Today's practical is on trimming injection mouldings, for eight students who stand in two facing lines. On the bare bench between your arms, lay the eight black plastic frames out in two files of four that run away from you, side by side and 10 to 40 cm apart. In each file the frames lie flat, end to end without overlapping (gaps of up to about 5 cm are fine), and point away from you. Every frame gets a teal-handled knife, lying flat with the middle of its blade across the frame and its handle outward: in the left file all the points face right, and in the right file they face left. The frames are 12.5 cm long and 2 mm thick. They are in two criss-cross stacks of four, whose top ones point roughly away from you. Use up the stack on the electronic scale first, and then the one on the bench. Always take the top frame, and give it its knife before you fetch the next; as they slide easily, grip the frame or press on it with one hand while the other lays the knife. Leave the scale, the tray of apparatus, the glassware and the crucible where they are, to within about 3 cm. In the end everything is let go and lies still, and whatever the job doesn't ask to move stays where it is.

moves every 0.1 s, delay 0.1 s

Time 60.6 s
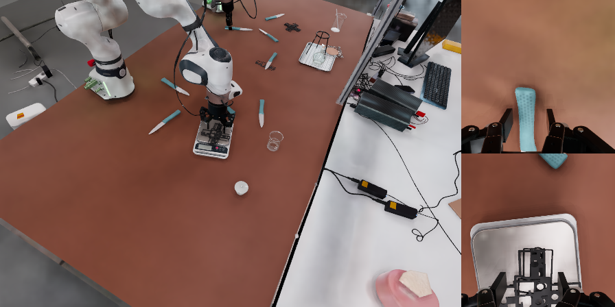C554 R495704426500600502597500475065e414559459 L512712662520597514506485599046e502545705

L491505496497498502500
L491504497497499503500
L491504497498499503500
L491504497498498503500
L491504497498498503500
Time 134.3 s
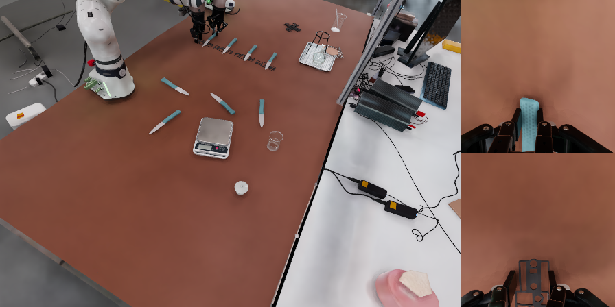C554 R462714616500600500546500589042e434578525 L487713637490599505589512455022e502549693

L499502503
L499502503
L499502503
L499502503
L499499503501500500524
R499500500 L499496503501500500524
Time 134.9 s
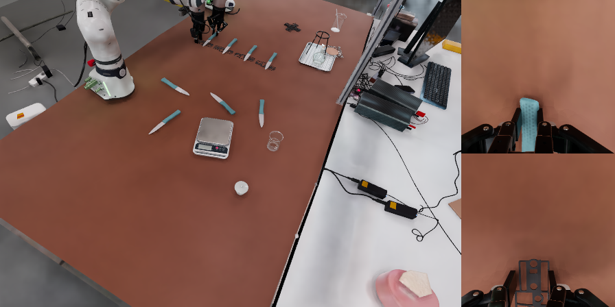C554 R462714616500600500545500589042e434578525 L487713637490599505589511455022e502549693

L499496503501501500523
L500496502500500500515
L500495502500500500507
L501495502
L501495502
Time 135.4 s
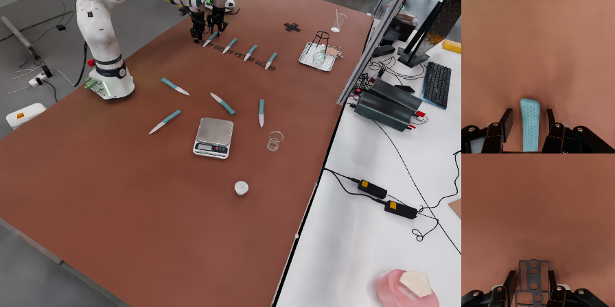C554 R462714616500600500545500589042e434578525 L487713637490599505589512455045e502549693

L501495502
L501495501
L500495501
L501495501
L501496502
L502497502
L502498502
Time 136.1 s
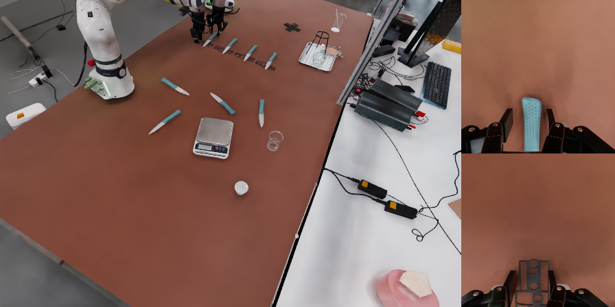C554 R462714616500600500545500589042e434578525 L487712637490599505589511456045e501548694

L502499501
hold
hold
hold
hold
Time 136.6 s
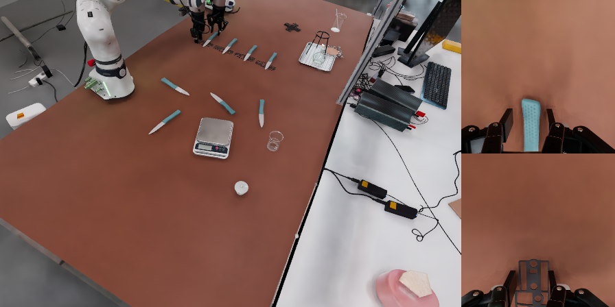C554 R462714616500600500545500589042e434578525 L487712638490599505589511455045e501548695

hold
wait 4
R500496500500500500515 L499498499500500500514
R499492499500500500515 L499494499500500500514
R499482498500500500515 L502484500500500500511
R499472497500500500508 L505475501
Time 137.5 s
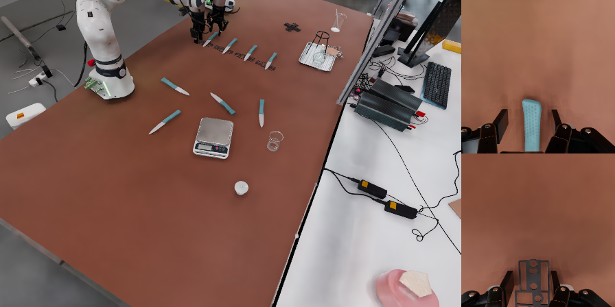C554 R462714616500600500545500589053e434578524 L487711638490599506589512455058e501548696

R496464486499501501500 L519470504499506500500
R492458473498502502500 L531469507499512499500
R488462456497503502500 L542475512498516498500
R484468444496503502500 L548481516498518498500
R481477437495503502500 L550488519498520498500
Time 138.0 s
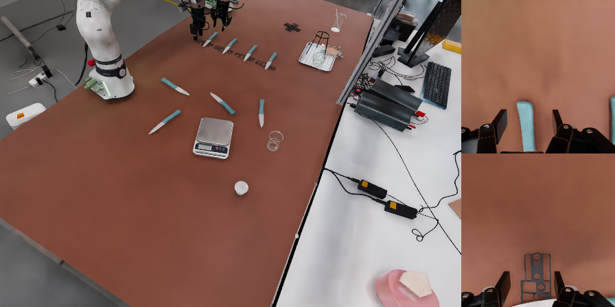C554 R462707614498600501546500589057e432573521 L494704640489599507583513446059e498545706

R478482436495503502500 L550492519499521498500
R478486437496503502500 L550495519499521497500
R478487439497503501500 L550496518499521497500
R479487440497503501500 L550497518499521498500
R479487440497504501500 L550497518499522498500
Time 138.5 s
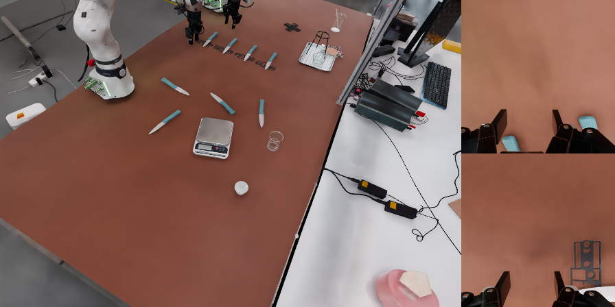C554 R457706595494600496548506587057e428565512 L512702646492599508567511427059e499544712

R480487440497504500500 L550497518499522498500
R480487440497504500500 L550497518499522498500
R480488439497503500500 L549497518499521498500
R481488439497503500500 L549498517498521498500
R482489439497503499500 L549498517498521499500
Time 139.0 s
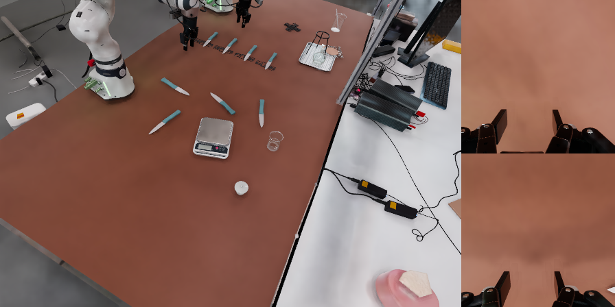C554 R451705578490599495551510585057e421557505 L529702652495600509546510412059e502543713

R482490439496503499500 L549498516498522499500
R482491438496503499500 L550498514498522498500
R483492438496503499500 L551498512498522498500
R484492437495503498500 L552499511498522498500
R485493436495503498500 L552501511498522498500
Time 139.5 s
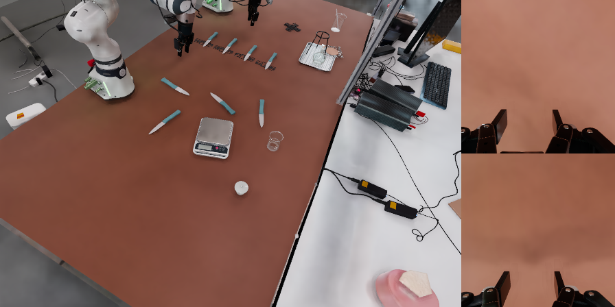C554 R444704562485599495554512583057e410551500 L545701659497600508521509403059e506543715

R485494435494503497500 L552503511498522499500
R486495435494503497500 L553504511498521499500
R487496433493503497500 L554506511498521499500
R487496433493503497500 L554506511498522499500
R488496433493503497500 L555507511499522498500
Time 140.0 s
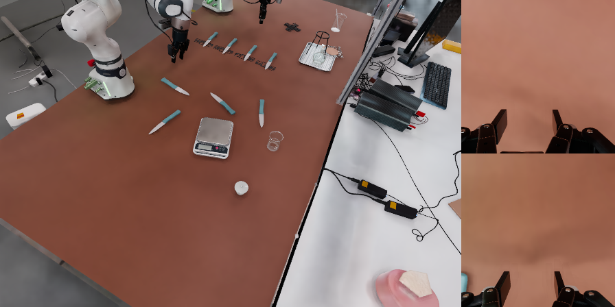C554 R438704545482598495556515581057e395546502 L562699664499600506495506400059e510544715

R488496434493503497500 L555507512499522498500
R487496436493503498500 L555507512499522498500
R485496439494502499500 L556508513499522499500
R485495445494502499500 L556508514499522499500
R485495451495502500500 L556508514499521499500
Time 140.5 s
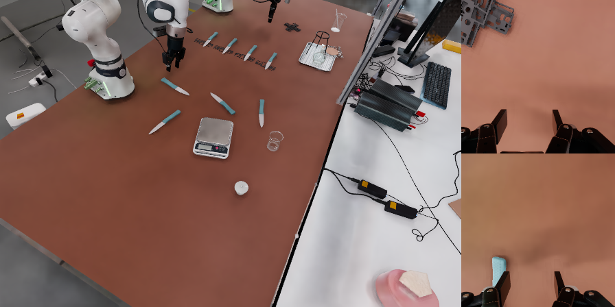C554 R434704524482598491559518579057e382544506 L581699670501600505466505406059e518546713

R486495459495502500500 L555509514499521499500
R487495465496502500500 L555510514499521499500
R488495471496502500500 L555510514499521499500
R488495475497502501500 L555511514500521500500
R489495478497502501500 L553511514500517500500
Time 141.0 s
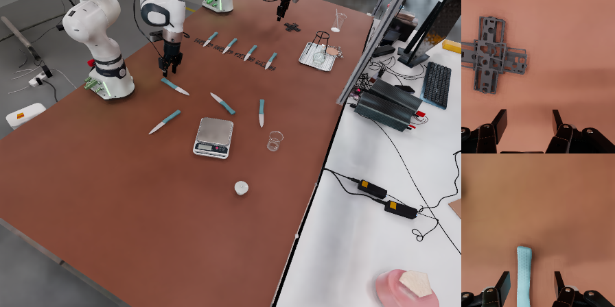C554 R432704516482598490560519578057e378544506 L596699675502600502445503417059e524548711

R490495481497501500500 L548512513500513500500
R491495484497501500500 L537512510501509501500
R491495486 L531512509501505501500
R492495487 L526511507501503501500
R492495488 L522510506
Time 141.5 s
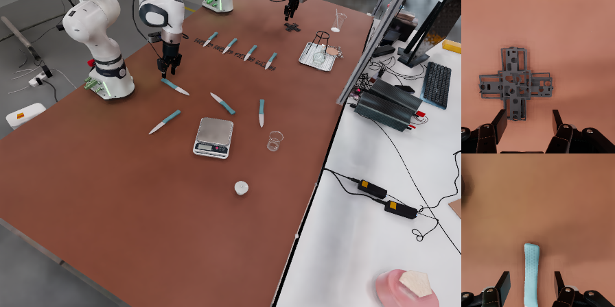C554 R432704513482598489560520578057e376544506 L611700679503600501434503425059e532551709

R492496488 L519510506
R492496489 L517510506
R494496490 L515510505
R497496493e484503509 L514510505
R499497496e488503508 L513510505
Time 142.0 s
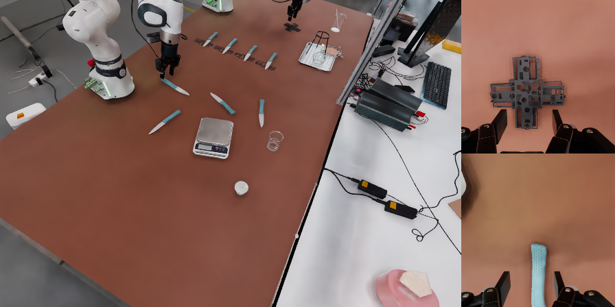C554 R430704511481597488560521577057e373544507 L616700680504600501433503426059e535553708

R500499498 L512510505
R501500498 L511509505
R501501498 L509509504
R501502500 L507509503
R501502501 L505509502
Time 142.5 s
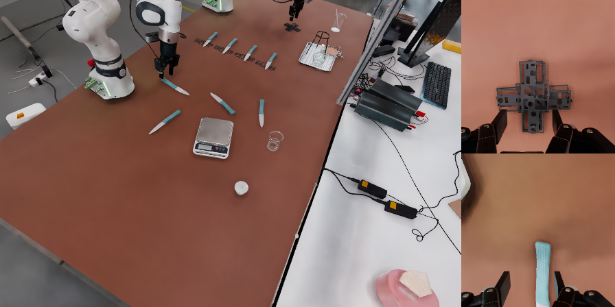C554 R429703510482597486560522577057e369545509 L619701681504600501433503426059e537554708

R500502503 L504509502
R500502504 L503508502
R500501505 L503508502
R500501505 L503507502
R500501505 L503506502
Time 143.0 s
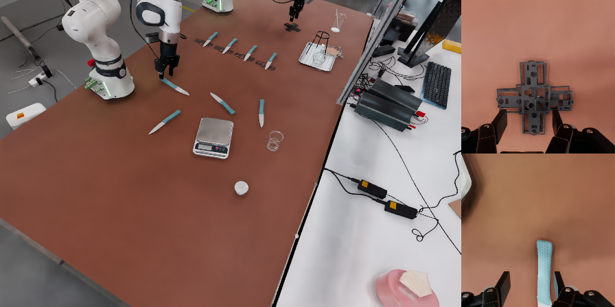C554 R429703509482597486560522577057e369545509 L619702681503600501433503426059e538554707

R500501504 L502503502
R501501503
R501500502
L499498500
L499498500
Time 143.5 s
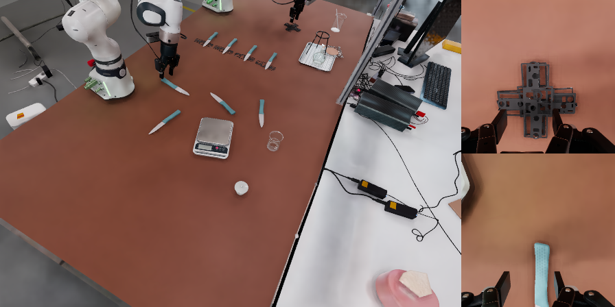C554 R429703510481597487560522577057e371545509 L620703682502600502433503426059e539555707

L499498501
L499498500
L499498500
L499498500
L499498500
L499498501
R499507501500501500489 L503502494
R497513504500501500489 L507506487
R496518506500501500492 L509512483
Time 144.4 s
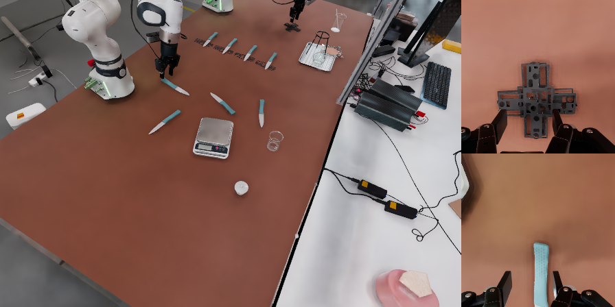C554 R430703511481597488560521577050e372545508 L620703682503600502433503426059e540555707

R493522507 L510518480
R492521507 L508524483
R492519507 L507526486
R493515506 L506525490
R494513506 L506522492
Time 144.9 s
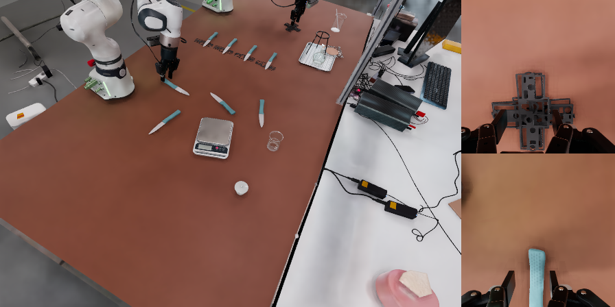C554 R429709512481597488561522577046e382544506 L622706678502600502432503427059e543558704

R495510505 L506519492
R495509505 L506516492
R496507504 L505515492
R496507504 L505514492
R497505504 L504513493
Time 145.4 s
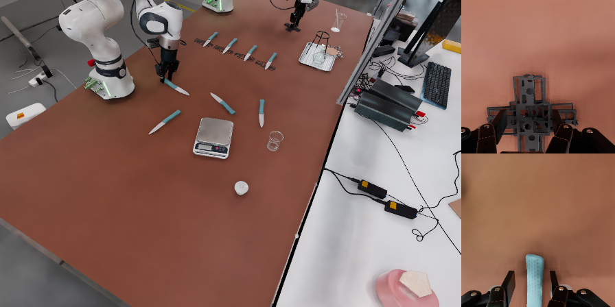C554 R428712513480597488561522576046e389544504 L622710678501600503432502427059e545560703

R497504504 L504513493
R497503504 L503512494
R498502503 L502512495
R498502503 L502511495
R498502502 L501511496
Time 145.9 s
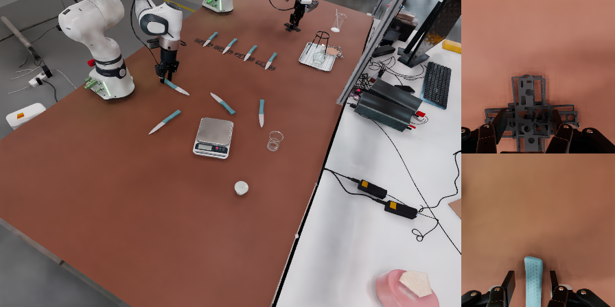C554 R427712513480597488561522576046e391545502 L622712678501600503432503427059e546561702

R498502500 L501510496
R498501499 L501510496
L501509496
L501509495
L501508495
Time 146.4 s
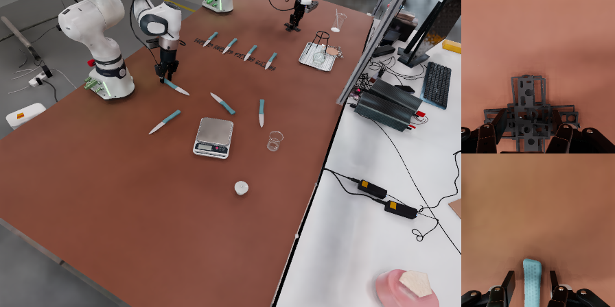C554 R427713514481597488561522576046e391545502 L622712678501600503432503427059e546561702

L501508495
L500508496
L499506498
L499504499
L498504500
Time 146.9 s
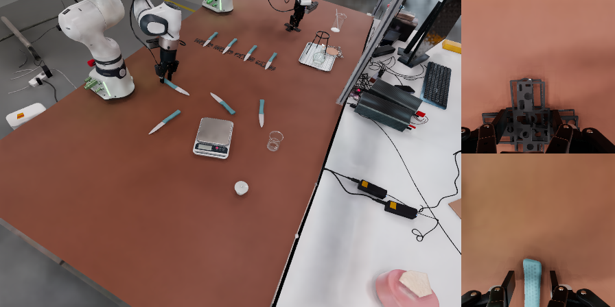C554 R427713514481597488561522576046e391545502 L623713677503600502433503426060e547562702

L498504500
L498504500
L498504500
L498504500
L498504500
L498504500
L498504500
L498504500
R499500499500500500460 L500502499501501500460
R499500499500500500460 L501499497501501500460
R499500499500500500460 L502499497501501501460
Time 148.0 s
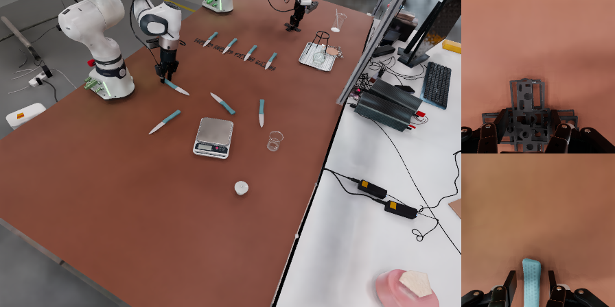C554 R427713514481597488561521576037e391545502 L623713677503600502433503426052e547561702

R499500499500500500468 L501501500501500501460
R500500499500500500478 L501501500501500501460
R500500499500500500479 L501501500501500501460
R500500499500500500479 L501501500501501501460
R500500499500500500479
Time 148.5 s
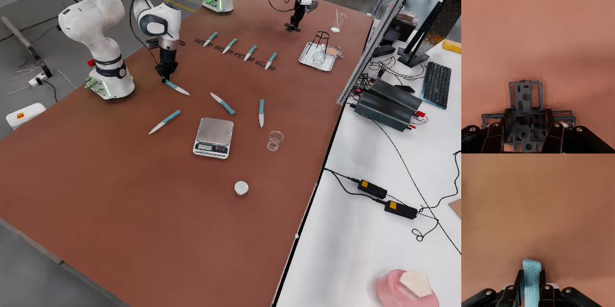C554 R427713514481597488561521576021e391545502 L623713676503600501433503426044e547561702

hold
R502497500 L501497500
R504493501 L501494500
R510486504 L500484499
R516478505 L498474498
R522475505498504500490 L492468488501508500490
R526474505498511499490 L485463478501514500490
